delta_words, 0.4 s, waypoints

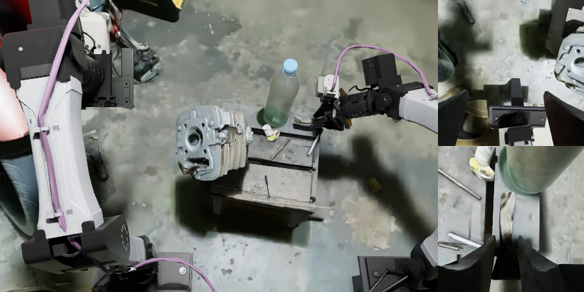R 253 809 443, -78 61 16, 14 -7 99, 25. L -217 570 351, 1 89 45, 100 0 0, 87. Camera 872, 0 91 41, 100 0 0

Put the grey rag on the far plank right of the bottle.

R right 7 down 21 away 34 tipnear 1 ccw 2 close 25 L right 0 tipaway 0
